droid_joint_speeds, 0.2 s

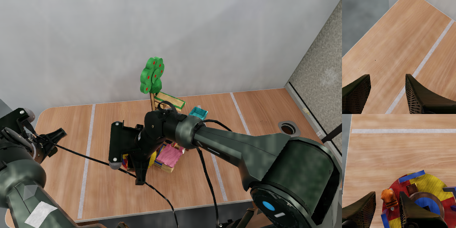R joints 39 91 -56 28 45 -67, 207 125 112, -1 45 -89, 100 1 -1, 28. L joints 43 68 -50 -6 48 6, 216 346 194, 41 31 -86, 64 -77 4, 43. Camera -31 33 657, 59 -6 -80, -10 -100 0

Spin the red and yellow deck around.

[-0.38, -0.38, -0.22, -0.20, 0.46, 0.31, 0.56, -0.64, 0.14, 0.08, -0.52, -0.04, 0.70, 0.81]
